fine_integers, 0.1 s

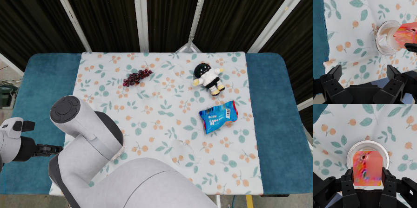R 369 217 150, -2 1 -100, 76 -65 -2, 47. L 303 370 161, 3 -41 -91, 8 -91 42, 85. Camera 253 5 865, 36 2 -93, 7 -100 0
36912,21724,14999,-28359,-13058,142,4745,30267,36959,16089,27111,1220,208,8498

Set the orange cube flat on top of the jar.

36378,20989,15386,-28454,-13179,24,718,30374,36835,16052,27106,1188,189,8500
